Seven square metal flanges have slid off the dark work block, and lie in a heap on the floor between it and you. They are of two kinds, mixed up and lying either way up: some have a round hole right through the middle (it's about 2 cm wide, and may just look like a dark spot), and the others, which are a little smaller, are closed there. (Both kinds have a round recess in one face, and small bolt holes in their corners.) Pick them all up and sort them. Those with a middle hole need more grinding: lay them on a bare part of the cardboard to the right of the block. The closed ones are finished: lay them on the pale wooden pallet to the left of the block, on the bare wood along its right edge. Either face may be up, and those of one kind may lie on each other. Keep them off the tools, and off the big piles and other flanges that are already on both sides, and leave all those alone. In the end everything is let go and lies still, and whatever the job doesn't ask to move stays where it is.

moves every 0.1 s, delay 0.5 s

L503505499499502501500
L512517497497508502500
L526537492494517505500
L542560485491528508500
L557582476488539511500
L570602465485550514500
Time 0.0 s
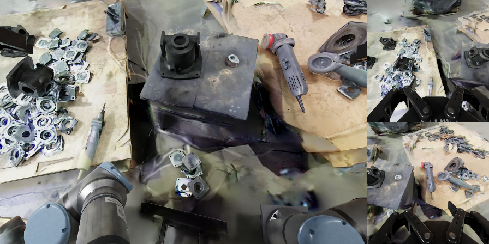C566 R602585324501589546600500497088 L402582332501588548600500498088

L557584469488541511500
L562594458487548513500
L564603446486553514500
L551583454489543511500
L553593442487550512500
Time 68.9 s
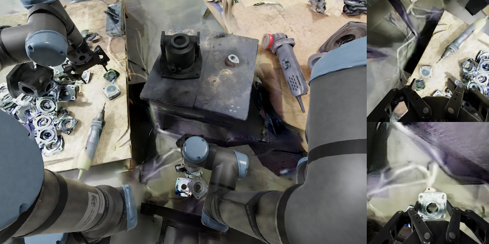C566 R506711287500600500596500528076 L413650362500600500421500439088

R499492488
R500495492
R500497496
R501498498
hold
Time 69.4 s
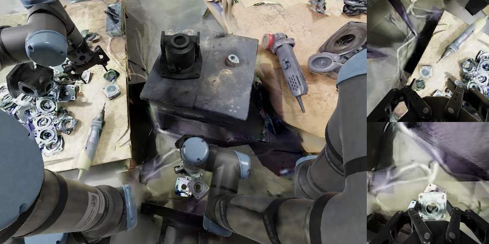C566 R505706284500600500596500528076 L413650362500600500421500439088

hold
hold
R501497500
R502490502
R504480504500501500490
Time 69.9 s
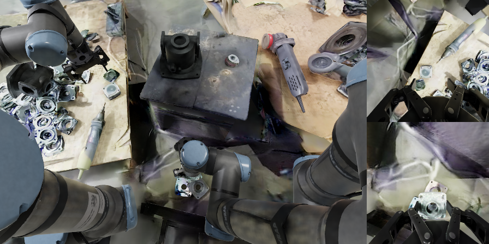C566 R504704281500600500596500528076 L413650362500600500421500439088

R508467506
R512453508500503500490
R518440509500503500490
R526429510500504500490
R535421509500504500490
R544416507500505500490
R554413504500505500490
R563414501500505500490
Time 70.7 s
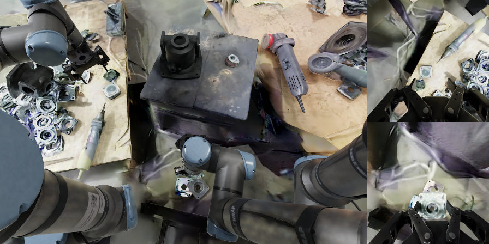C566 R506697282500600500596500527076 L413650362500600500421500439088

R571418497500505500490
R577424493500505500490
R580432489500505500490
R579441486500505500490
R575451484500504500490
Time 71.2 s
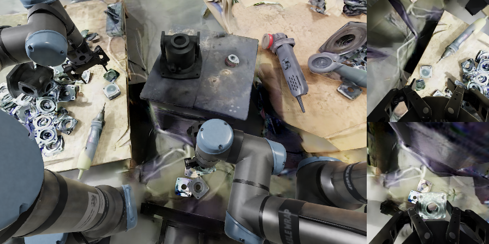C566 R517674285500600500597500523076 L413650362500600500421500439088

R567461484500503500490
R556471486
R542480489500502501490
R527488493
R516493496
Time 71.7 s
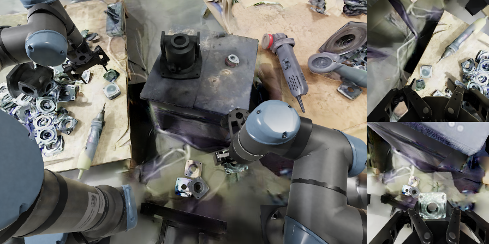C566 R539652282500600500598500517076 L413650362500600500421500439088

R508496498
R503498499
R501498499
hold
hold
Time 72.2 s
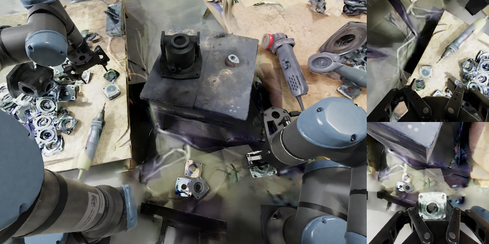C566 R555643278500600500599500515076 L413650362500600500421500439088

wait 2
R500498502500501500490
R500496508500504500490
R501492518500509500490
R503487531500516500490
R506483545500522500490
R511480560500528500490
R519480574500533500490
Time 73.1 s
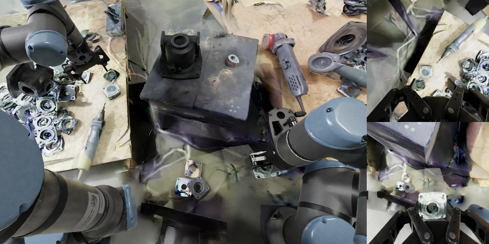C566 R556642278500600500599500514076 L413650362500600500421500439088

R531482588500538500490
R545487600500541500490
R563492608500544500490
R555497585500534500490
R570502586500534500490
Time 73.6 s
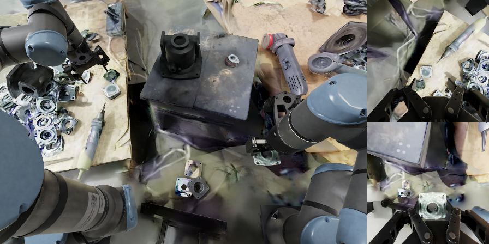C566 R558638289500600500600500493076 L413650362500600500421500439087

R586508585500535500490
R605514586500538500490
R588514567500530500490
R600518562500530500490
R607522553500529500490
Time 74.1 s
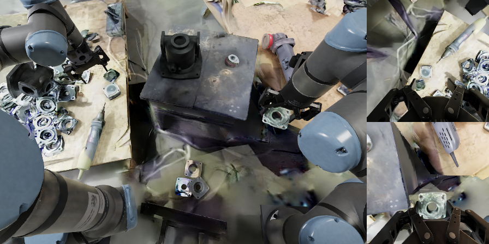C566 R570634315500600500591500457076 L413650362500600500421500439087

R615525547500529500490
R592521534500523500490
R588522526500521500490
R575520518500517500490
R561516512500513500490
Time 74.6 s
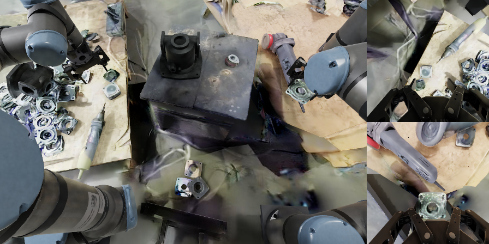C566 R597637337500600500571500430076 L413650362500600500421500439087

R543512508500509500490
R527508504500506500490
R514505502500503500490
R507503501
R504502500
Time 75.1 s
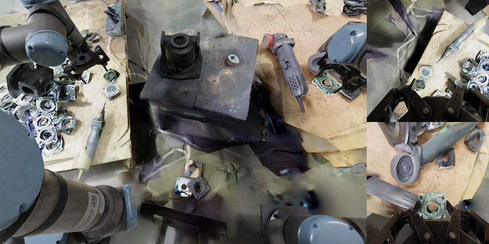C566 R625643347500600500552500414076 L413650362500600500421500439087

R502501500
hold
hold
hold
R501507500
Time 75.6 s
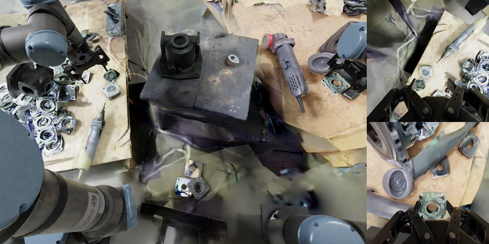C566 R633646348500600500546500411076 L413650362500600500421500439087

R501513500
R501518500
R501523499
R501524499
R501523499
R501524499
R500524499
R500525499
R500525499
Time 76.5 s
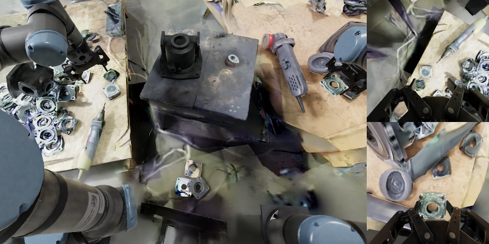C566 R634649349500600500546500411076 L413650362500600500421500439087

R500526499
R500524499
R500521499
R500518499
R500514499
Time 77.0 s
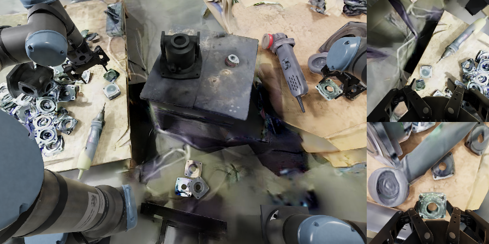C566 R634657349500600500546500411076 L413650362500600500421500439087

R500512499
R500509499499500499514
R500506499499500499512
R500504499499500499512
R500503499500500500512
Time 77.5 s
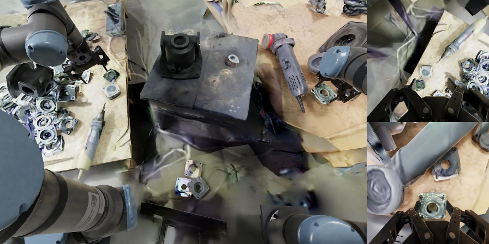C566 R634663349500600500546500411076 L413650362500600500421500439087

R500502499500500500510
R500502499
R500495499
R500489499
R500483499
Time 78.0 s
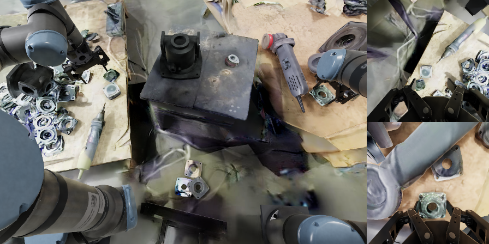C566 R634665349500600500546500411088 L413650362500600500421500439087

R500478500
R500476500
R500475500
R500478500
R500478500
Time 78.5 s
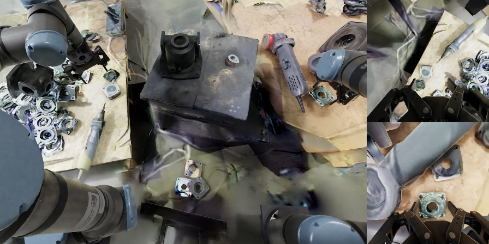C566 R634664349500600500546500411088 L413650362500600500421500439087

R500478500
R500477499
R500475499
R500474499
R500474500
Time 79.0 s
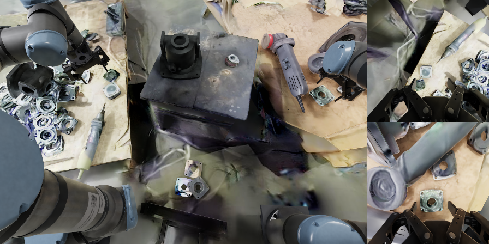C566 R634658349500600500546500411088 L413650362500600500421500439087

R500478500
R500485500
R500490500
R500494500
R500497500
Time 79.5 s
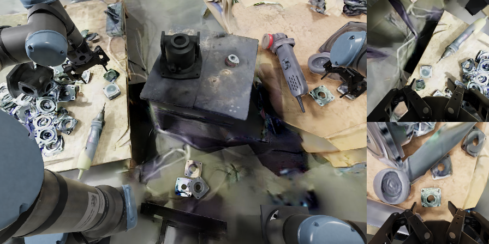C566 R634651349500600500546500411088 L413650362500600500421500439087

R500498499
hold
hold
hold
hold
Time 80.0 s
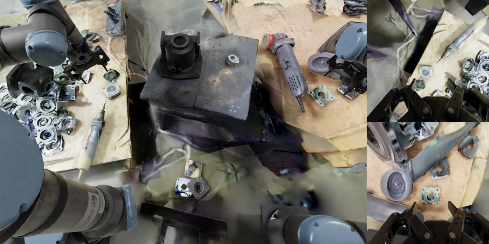C566 R634647349500600500546500411088 L413650362500600500421500439087

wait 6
R495499501500499500500
R480495500500495500500
R459490497500490500500
R433484493500483500500
R408479485500476500500
R388476474500469500500
R373474461500464500500
R399480466500471500500
R396480454500467500500
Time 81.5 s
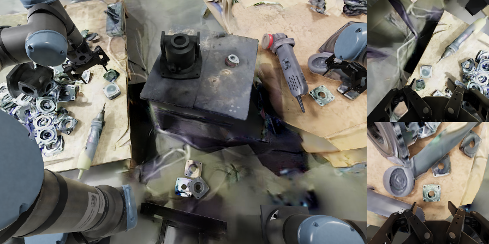C566 R628645348500600500550500414088 L413650362500600500421500439087

R395482441500464500500
R391483426500459500500
R415487438500467500500
R419490428500464500500
R427493422500463500500
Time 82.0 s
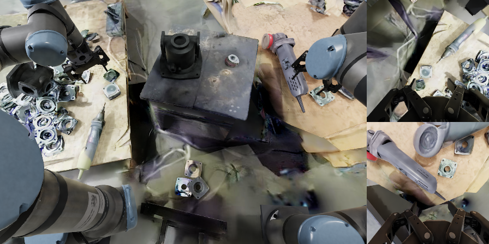C566 R596638340500600500575500433088 L413650362500600500421500439087

R431496413500459500500
R438499409500457500500
R449502410500458500500
R461505418500461500500
R472507429500466500500
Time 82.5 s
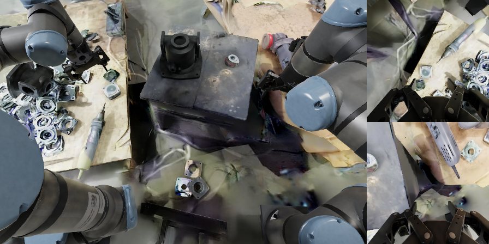C566 R567634321500600500594500465088 L413650362500600500421500439087

R481507443500473500500
R488506459500480500500
R493504474500487500500
R496502485500493500500
R498501493500496500500
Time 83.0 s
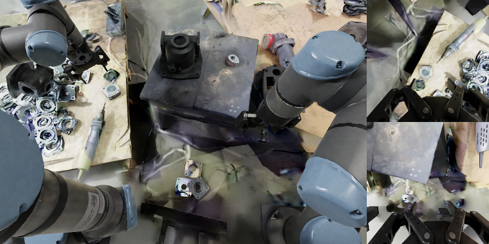C566 R551633298500600500600500504088 L413650362500600500421500439087

R499501497
hold
hold
hold
hold
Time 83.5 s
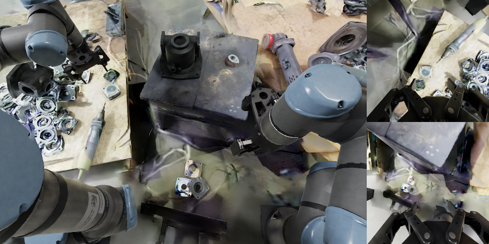C566 R547635286500600500597500523088 L413650362500600500421500439087

R497501500
R491506501500499500500
R482514502500498501500
R472524503499496501500
R461535504499494501500
R452546503499492502500
R446557501499490502500
R443566497499489502500
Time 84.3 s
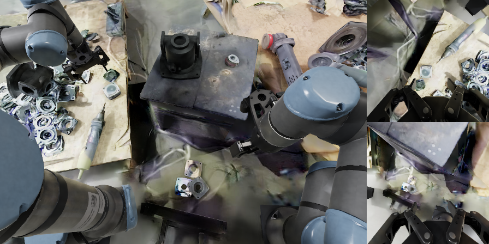C566 R546636286500600500597500525088 L413650362500600500421500439087

R443574493499488502500
R445580488499487503500
R450584483499487503500
R456586478498486503500
R464585474498486503500
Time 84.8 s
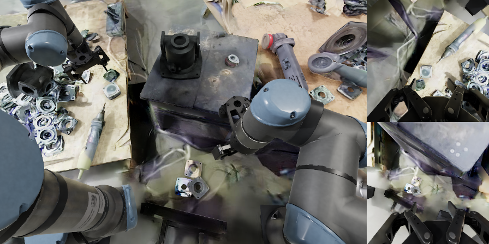C566 R534647287498600499595502531088 L413650362500600500421500439087

R472583471498486503500
R481578469498486503500
R488572469498487503500
R495564469498487503500
R500556471499488502500
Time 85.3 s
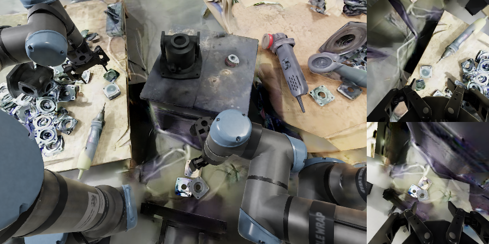C566 R516673283495600497589505545088 L413650362500600500421500439087

R504548474499490502500
R506539477499491502500
R506530482499493501500
R505521487499495501500
R504513491500497500500
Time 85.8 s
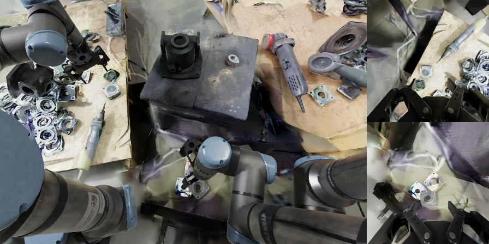C566 R511693275493600495582509556088 L413650362500600500421500439087

R502507495
R501504497
R500502499
hold
hold
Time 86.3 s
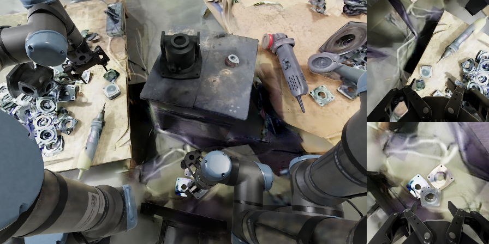C566 R512705268492599493577511563088 L413650362500600500421500439087

hold
hold
R499506500
R499512499
R498517499
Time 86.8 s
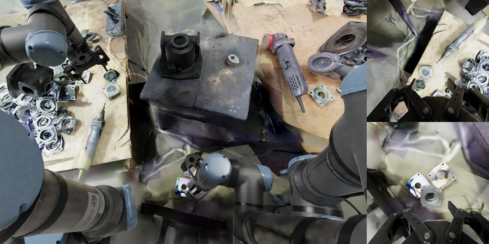C566 R513706267492599493576510564088 L413650362500600500421500439087

R498521498
R498523498
R498522498
R498519498
R498517499
R498514499
R498512499
R498509499
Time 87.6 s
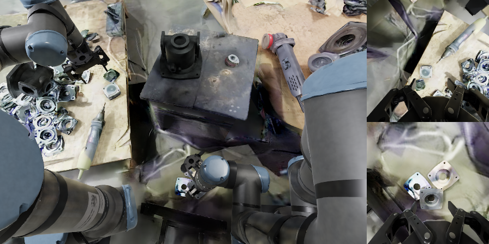C566 R512711267492599493576510564088 L413650362500600500421500439087

R499506500
R499504500499500501464
R499502500499500501464
R499501500499500501464
hold
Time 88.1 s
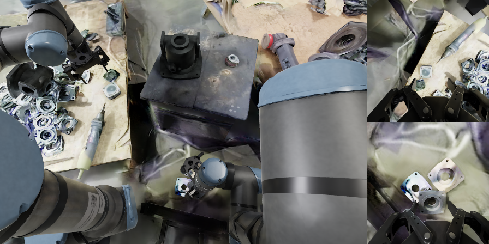C566 R512716267492599493576510564088 L413650362500600500421500439087

R500500500500500500476
R500500500500500500475
R500494500500500500475
R500488500
R500482500
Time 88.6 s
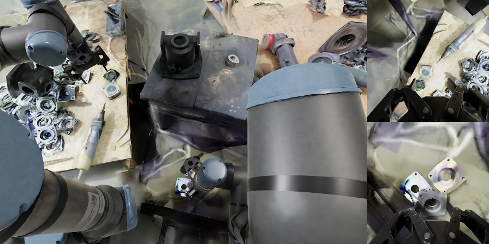C566 R512717267492599493576511564076 L413650362500600500421500439087

R500478500
R500476500
R500477500
R500483500
R500489500
R500494500
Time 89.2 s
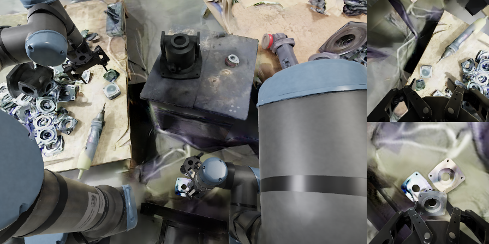C566 R512715267491599493576511564076 L413650362500600500421500439087

R500497500
hold
hold
hold
hold
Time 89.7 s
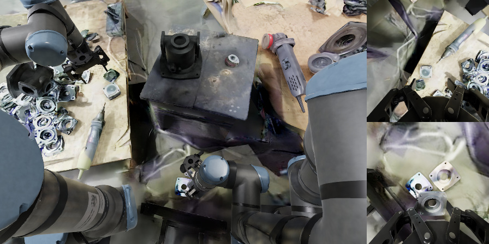C566 R512709267491599493576511564076 L413650362500600500421500439087

hold
R500499501
R500496503
R499490506500501500490
R498483509501502499490
R497476514501504499490
R498468518501505499490
R500459521501506499490
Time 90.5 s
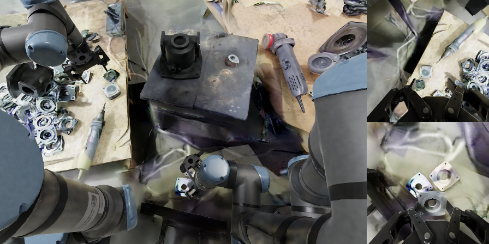C566 R512709267492599493576511564076 L413650362500600500421500439087

R504451524502507498490
R509443526502508498490
R515436527502509498490
R522429528502510498490
R531424527502510498490
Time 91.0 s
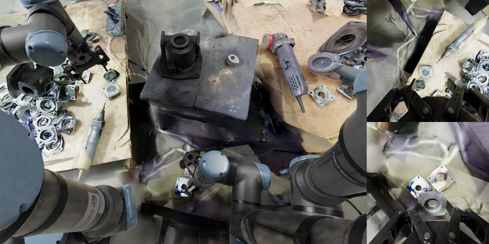C566 R511703270492599494578510562076 L413650362500600500421500439087

R540420524502510497490
R549418521502510497490
R557418516501510497490
R565420511501510497490
R571424506501510498490
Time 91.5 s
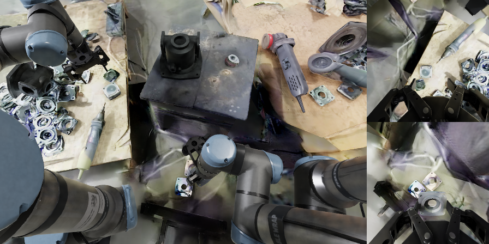C566 R515686277494600496583508555076 L413650362500600500421500439087

R575429500501509498490
R577435495501509498490
R576442491501508498490
R573450488501508498490
R568459486501507498490
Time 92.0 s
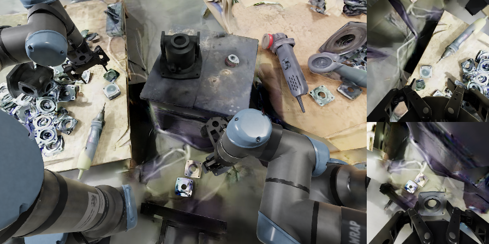C566 R529662283496600498589504546076 L413650362500600500421500439087

R559467486501506498490
R549475487501505498490
R536482490501503499490
R523489493
R513493496
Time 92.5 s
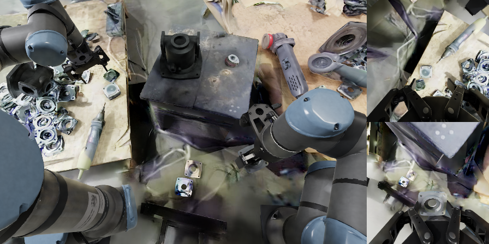C566 R551643281498600499593502538076 L413650362500600500421500439087

R506496498
R503498500
hold
hold
hold
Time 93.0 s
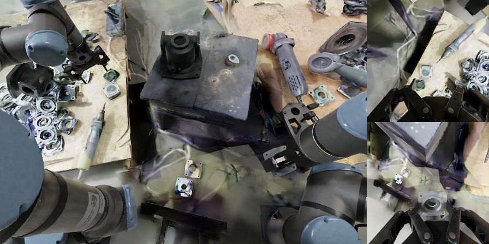C566 R565636277500600500594500533076 L413650362500600500421500439087

hold
hold
R499498502500501500490
R499495506499505500490
R498490514498510500490
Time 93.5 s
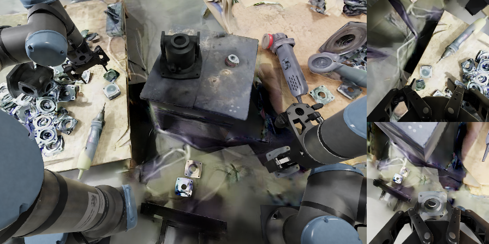C566 R566635277500600500594500533076 L413650362500600500421500439087

R498485524498516500490
R500481536497522499490
R503479550496528499490
R509480565495534500490
R517484580494538500490
R530490594494542501490
R546498605494544502490
R564508611494545502490
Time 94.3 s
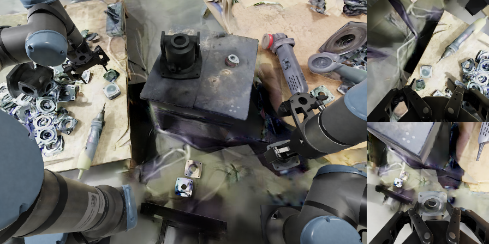C566 R566632282500600499598500522076 L413650362500600500421500439087

R556510586495535502490
R571518585495535503490
R586526581495535503490
R603534580496536503490
R585529561497529503490
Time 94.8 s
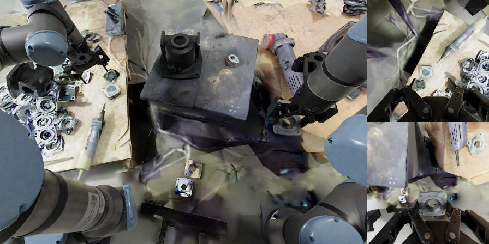C566 R572627306498600493598501482076 L413650362500600500421500439087

R593534554497528503490
R595536545497526503490
R596538538497525503490
R589536530498523503490
R571530520498518502490
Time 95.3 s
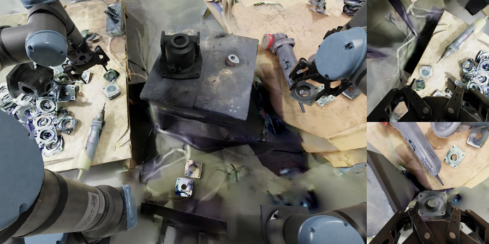C566 R595633333492599490584501446076 L413650362500600500421500439087

R547520512499512501490
R528512506499507501490
R514507503500503501490
R506503501
R502502500
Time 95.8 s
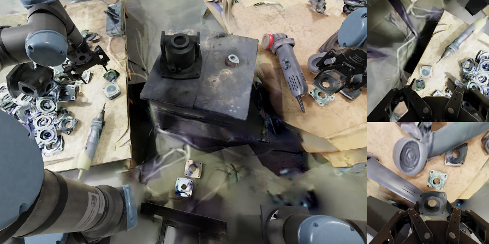C566 R623643346486599490567502426076 L413650362500600500421500439087

hold
hold
hold
hold
R499507500
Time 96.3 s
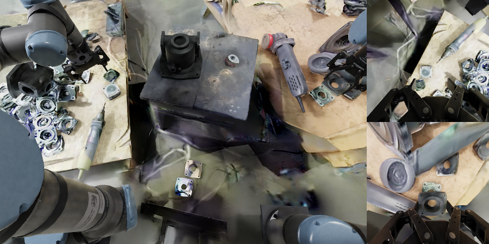C566 R633647348485598491561502421076 L413650362500600500421500439087

R499513500
R499518500
R500522500499501499490
R500518500
R500519500
R500520500
R499522500
R499523500
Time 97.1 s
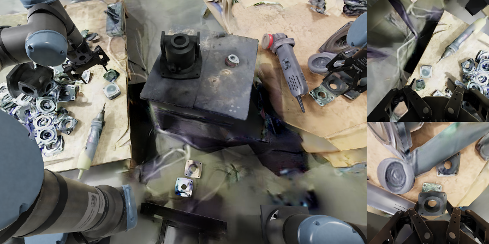C566 R633649348484598491561502421076 L413650362500600500421500439087

R499519500
R499516500
R500514500
R500511500
R500510500
